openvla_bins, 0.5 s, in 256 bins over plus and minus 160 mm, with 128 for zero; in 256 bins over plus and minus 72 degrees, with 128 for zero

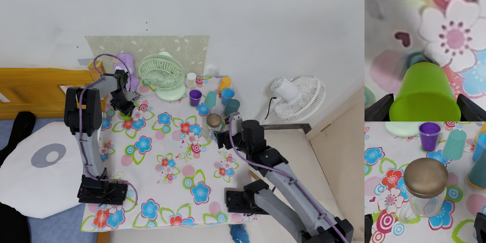R 180 34 825, -34 -35 87, 92 -32 23, 88. L -294 -49 1030, -1 50 87, 81 51 -28, 54. Camera 909, 3 -53 -85

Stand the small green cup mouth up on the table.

128 128 128 128 128 128 255 128 126 129 129 128 128 149
